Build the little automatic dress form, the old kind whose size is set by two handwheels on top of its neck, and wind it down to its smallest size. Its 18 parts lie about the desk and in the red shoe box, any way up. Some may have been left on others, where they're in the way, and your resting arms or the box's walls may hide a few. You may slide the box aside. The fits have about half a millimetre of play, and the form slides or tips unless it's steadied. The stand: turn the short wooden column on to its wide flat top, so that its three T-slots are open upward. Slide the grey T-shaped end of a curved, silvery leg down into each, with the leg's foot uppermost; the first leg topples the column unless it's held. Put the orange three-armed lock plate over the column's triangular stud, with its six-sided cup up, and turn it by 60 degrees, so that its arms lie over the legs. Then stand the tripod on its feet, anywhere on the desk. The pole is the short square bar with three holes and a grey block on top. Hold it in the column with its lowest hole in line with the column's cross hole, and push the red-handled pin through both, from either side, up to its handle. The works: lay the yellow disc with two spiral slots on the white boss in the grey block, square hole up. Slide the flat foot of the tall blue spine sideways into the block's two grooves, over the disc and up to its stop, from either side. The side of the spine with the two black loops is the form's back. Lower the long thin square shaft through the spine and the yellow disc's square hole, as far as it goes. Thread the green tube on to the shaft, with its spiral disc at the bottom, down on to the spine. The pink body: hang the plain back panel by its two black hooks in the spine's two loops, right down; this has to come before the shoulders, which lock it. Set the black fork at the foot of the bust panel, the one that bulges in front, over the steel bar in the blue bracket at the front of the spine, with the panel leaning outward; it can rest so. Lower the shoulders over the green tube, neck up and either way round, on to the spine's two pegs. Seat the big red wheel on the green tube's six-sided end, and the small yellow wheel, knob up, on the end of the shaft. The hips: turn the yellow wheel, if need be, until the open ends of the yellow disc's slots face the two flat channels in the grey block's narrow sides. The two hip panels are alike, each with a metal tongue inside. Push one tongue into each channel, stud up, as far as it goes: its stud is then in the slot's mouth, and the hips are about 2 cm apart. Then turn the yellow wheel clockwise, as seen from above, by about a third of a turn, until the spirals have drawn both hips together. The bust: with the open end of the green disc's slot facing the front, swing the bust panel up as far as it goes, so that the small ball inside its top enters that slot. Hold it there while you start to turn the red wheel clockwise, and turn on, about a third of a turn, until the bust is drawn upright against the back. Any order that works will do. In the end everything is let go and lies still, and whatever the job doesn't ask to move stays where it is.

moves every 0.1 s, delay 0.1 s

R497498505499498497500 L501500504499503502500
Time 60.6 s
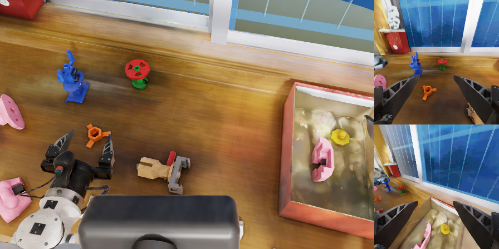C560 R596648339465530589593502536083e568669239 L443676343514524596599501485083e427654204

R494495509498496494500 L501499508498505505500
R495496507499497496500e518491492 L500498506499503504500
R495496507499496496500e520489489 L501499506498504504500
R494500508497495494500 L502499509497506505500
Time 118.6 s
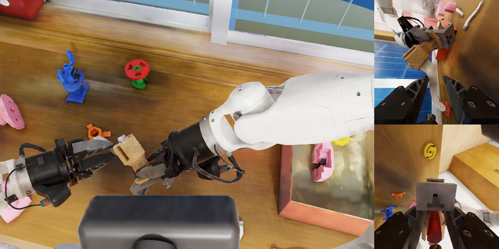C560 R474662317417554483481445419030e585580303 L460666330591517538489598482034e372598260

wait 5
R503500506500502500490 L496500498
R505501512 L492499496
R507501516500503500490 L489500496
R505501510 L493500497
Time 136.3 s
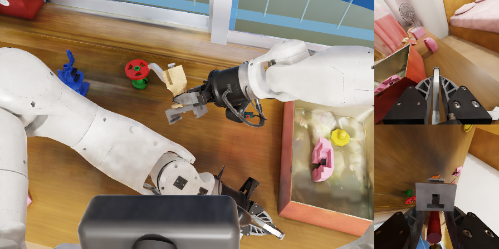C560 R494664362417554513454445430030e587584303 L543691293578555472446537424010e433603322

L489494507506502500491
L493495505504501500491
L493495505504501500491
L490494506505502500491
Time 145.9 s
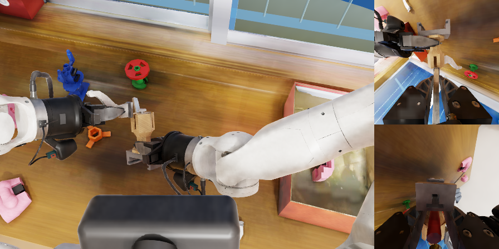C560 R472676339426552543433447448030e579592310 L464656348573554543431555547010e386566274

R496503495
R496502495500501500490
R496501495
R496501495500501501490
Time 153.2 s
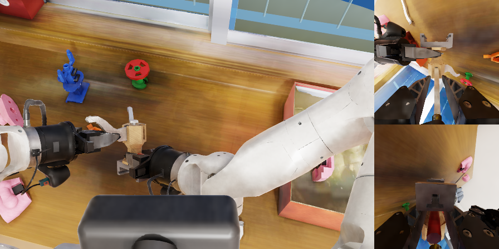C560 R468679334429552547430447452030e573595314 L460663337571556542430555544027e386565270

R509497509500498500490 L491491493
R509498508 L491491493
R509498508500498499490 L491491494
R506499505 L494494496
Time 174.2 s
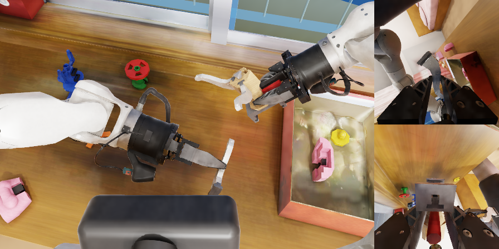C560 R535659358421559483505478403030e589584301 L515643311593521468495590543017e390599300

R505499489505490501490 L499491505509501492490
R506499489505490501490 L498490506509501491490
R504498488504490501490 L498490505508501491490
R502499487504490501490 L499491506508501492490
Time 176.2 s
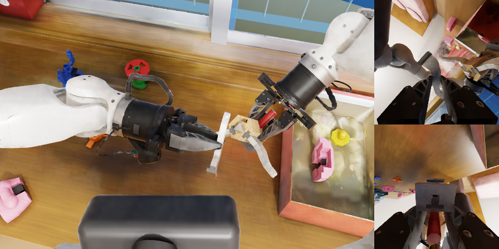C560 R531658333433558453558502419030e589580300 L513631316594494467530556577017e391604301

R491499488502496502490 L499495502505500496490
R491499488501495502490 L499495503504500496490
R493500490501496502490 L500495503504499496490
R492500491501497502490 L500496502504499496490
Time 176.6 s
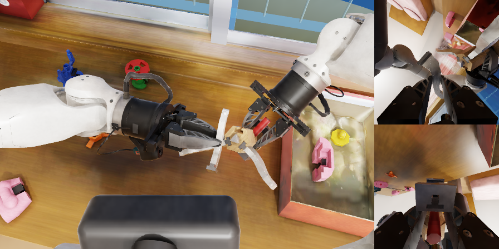C560 R528659329435557450564506423030e589579299 L513629317594491467533549581017e391605301

R491500490501496502490 L499496502504499496490
R490500489501496502490 L499496502504500497490
R491500490501496501490 L500495502503500497490
R492499491501497501490 L500495502503499497490
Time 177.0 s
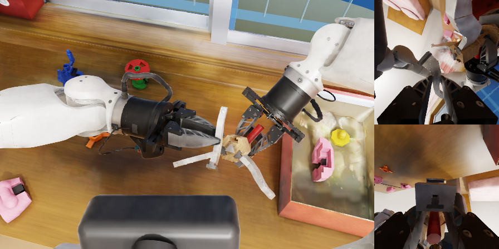C560 R524659324437557447568508428030e588579299 L513628317594488467535543583017e392606301

R492499492501497501490 L500496501503499497490
R493500493501497501490e504504498 L499497501503499497490
R494500494501498501490e505505498 L499497502503500497490
R494500493500499502490 L499497502502500498490
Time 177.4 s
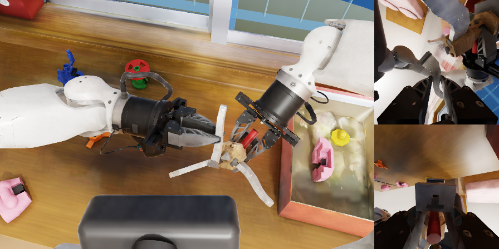C560 R522659321439557445572510431030e588578299 L513627317593485468536539585017e392606301

R495500494500499502490 L500497502502499498490
R496500495 L500497501
R497501498 L500496502503499497490
L500494502505499495490
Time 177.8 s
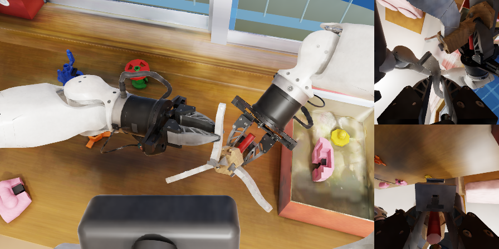C560 R520659319439556444573512433030e589579299 L513626318593484468536536586017e392607301

L499495502505499495490
L499495502505499495490
L500495503505499496490
L500495503505499496490
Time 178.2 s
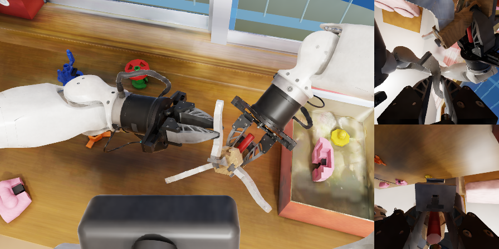C560 R520659319439556444573512433030e589579299 L512625318592480468537527589017e392608302

Re504505499 L500496502503500497490
Re504506499 L500499502502500498490
L501500503502499498490
L502501504502499497490
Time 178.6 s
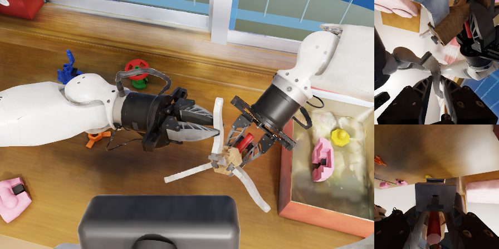C560 R520659319439556445572512432030e590580298 L512624319592478467537522590017e393608302

L502501504502499497490
L501501504503499498490
L501500504503500498490
L502500503502500498490
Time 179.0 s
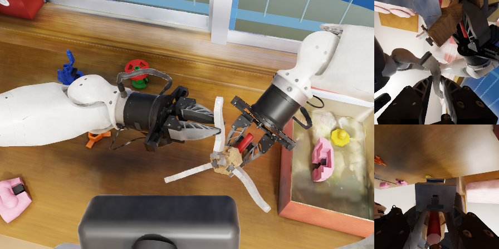C560 R520659319439556444572512432030e590580298 L513625320591476467537518591017e394610303

L501500502
hold
L500498501
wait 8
L501500501501500500490
L503501500502500501490
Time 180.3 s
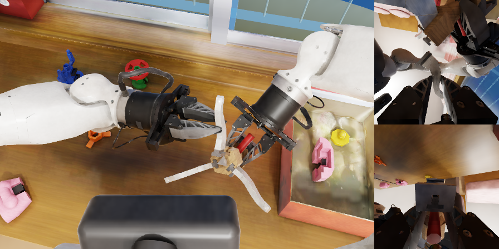C560 R520659319439556444572512432030e590580298 L513625321591475467537516591017e395610304

L505503501503500502490
L506504501503501502490
L504506502
L503506503
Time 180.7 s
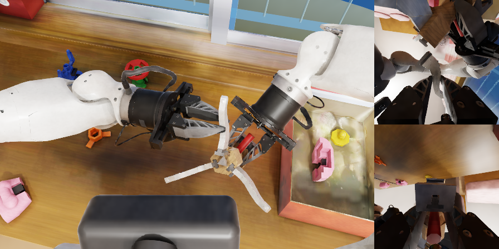C560 R520659319439556444572512432030e590580298 L515626322591478466537513592017e396609305

L502506502
L502505501
L502506501
L502507501
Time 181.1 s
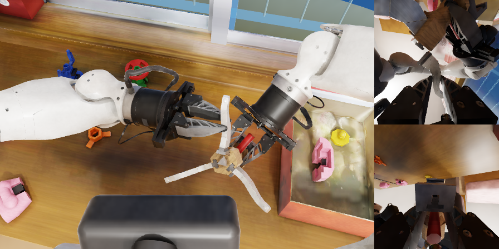C560 R520659319439556444572512432030e590580298 L516627323592478466537513592017e398610306

L502508502
L503509503
R499498500 L503509504
R498498500 L500500500500500500490
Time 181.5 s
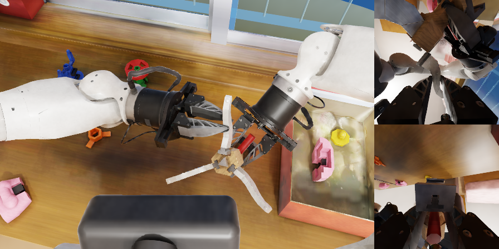C560 R520659319439557444573512432030e590580298 L517628323591477466538513592017e399611307

R498498500 L500500500
R498498500
L501502500
L501503501
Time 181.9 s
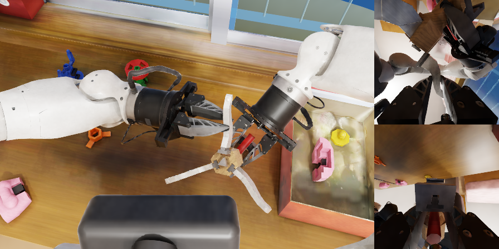C560 R520659319439556444573512432030e590580298 L517628323591477466538512592017e399611308

L501504501
L502507502
L502509503
L502511503
R498498501 L502512504499499502490
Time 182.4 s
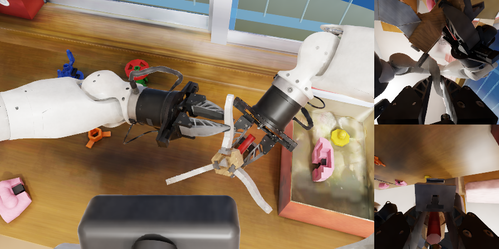C560 R520659319439557444573511432030e590580298 L517628324591476465538512592017e400611308

R498498501 L502513504499499503490
R498498501 L500500500500500500490
R498498500 L500500500
R498498500
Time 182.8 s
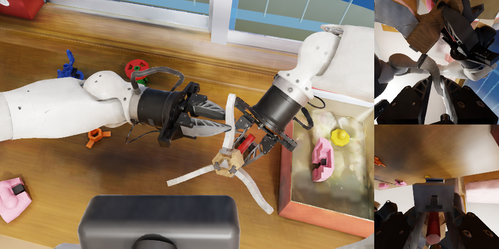C560 R520659319439556444573512432030e590580298 L518629324591476465538512592017e401612309

L500502500
L500502500
L501503500
L501504501501499501490
L501506501503499500490
L501508501504498500490
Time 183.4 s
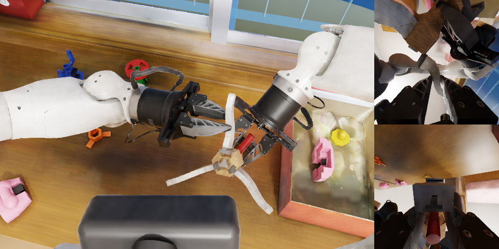C560 R520659319439556444573512432030e590580298 L518629324590476465538510592017e401612309

L502510502504497501490
L501512502503497502490
R498498501 L500500500500500500490
R498498501 L500500500500500500490
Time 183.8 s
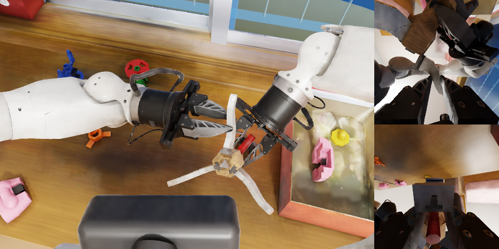C560 R520659319439556444573512432030e591580298 L518629324591476466536504593018e401612309

hold
L501503500
L501504501
L500506501501499501490
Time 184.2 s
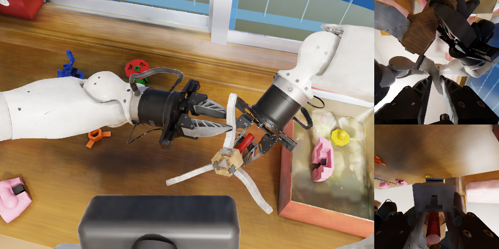C560 R520659319439556444572512432030e591580298 L518628324591475466536503593018e401611309

L501508501503498501490
L501511501503498502490
L500513502502498502490
R498499499 L500500500500500500490
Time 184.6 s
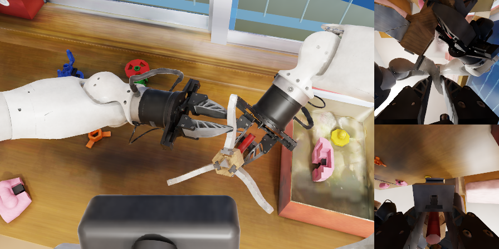C560 R521659319439557445573512432030e591580298 L518629324591476466535499594018e401611309

R498499499 L500500500500500500490
R498499499
L500502500
L500503501
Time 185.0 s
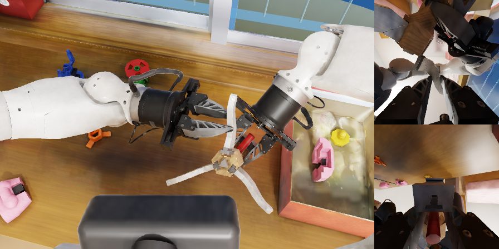C560 R520659319439556444573512432030e590580298 L518628323591475466535498594018e401611309

L500503501
L500503501
L500501500
L499500499
L498498497
L497496495
R502501500 L497493494
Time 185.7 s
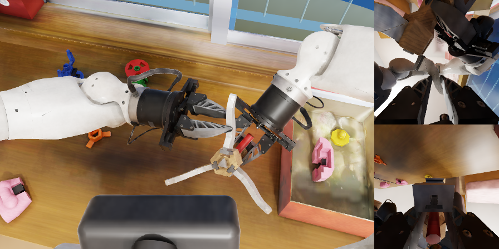C560 R520658319438556444572512432030e590580298 L518627323591476466534498594018e400610308

L497493494
L498496496
L499500498
hold
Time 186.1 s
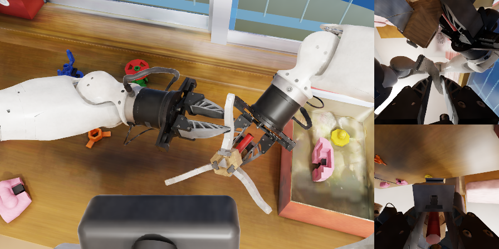C560 R520658319438556445572512432030e590580298 L517625321591476466534498594018e398609307

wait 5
L499501499501499500490
L499501498503499500490
L498500497505498500490
L498500497506496499490
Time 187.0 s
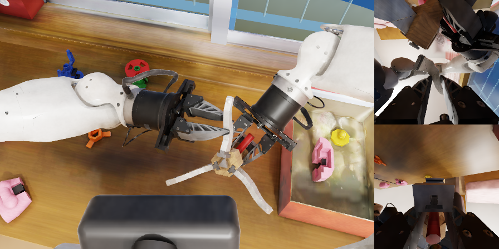C560 R520659319439556444573512432030e590580298 L516625321591477467533496594018e397608306

L497501496507496499490
L497501495507497500490
L498501498505497500490
L500502500504498499490
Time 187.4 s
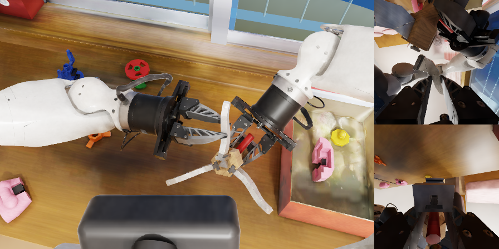C560 R520659319439556444573512432030e590580298 L515626319593480470528486595018e395607304

L501504501
L502505503
L502503502
hold
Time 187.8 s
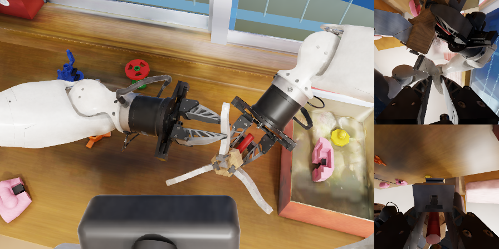C560 R520659319439556444573512432030e591580298 L515627320593480470527483595018e395607304

hold
hold
L501501501
hold
L501502502
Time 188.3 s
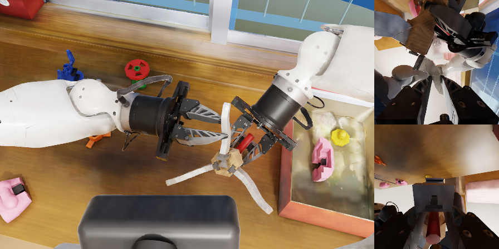C560 R520659319439556444573512432030e591580298 L516628320593480470527483595018e395607304

L501502502
L501503502
L502504502
L502505503e502510501
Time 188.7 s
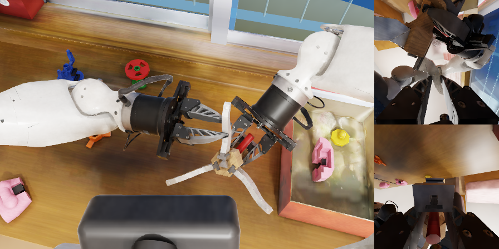C560 R520659319439556444573512432030e591580298 L516629321593480470527483595018e396608305

L502505504e502511501
L502505504
L503506505
L502504504
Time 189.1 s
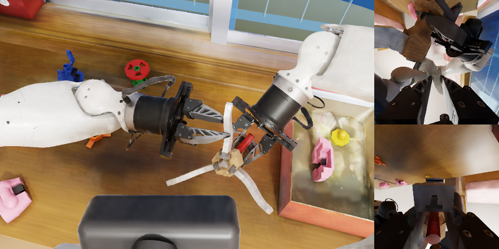C560 R520659319439556444573512432030e591580298 L517631322593480470527484595018e397611305

L502504503
L500500500
L500500500
R498499500
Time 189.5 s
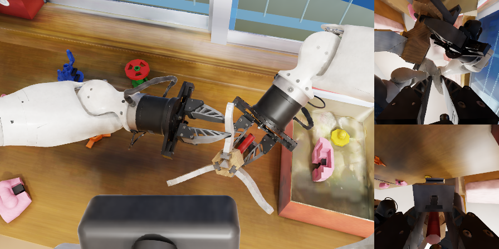C560 R520659319439556444573512432030e591580298 L518632322593480470527483595018e398612306

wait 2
L500501501
L500502501
L501504503
L502505504
L500500500
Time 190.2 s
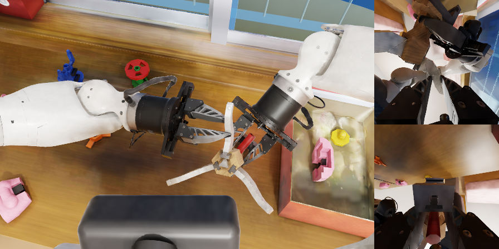C560 R520659319439556445572512432030e591580298 L518632323593479470527483595018e398612306

L500500500
hold
hold
hold
